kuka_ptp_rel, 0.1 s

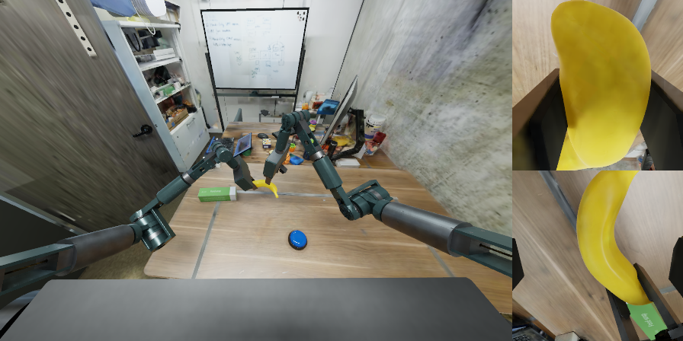R joints -38 100 66 -73 20 117 154, 570 -73 225, 7 11 -99, -86 51 0, 80. L joints -128 -97 139 -82 -37 86 -158, 579 16 150, 9 -46 -88, 98 20 0, 32. Torso joints 224. Base. Camera 106 0 721, 71 0 -70, 0 -100 -1

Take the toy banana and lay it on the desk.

R: GRIP(79.8)
L: GRIP(0.0)
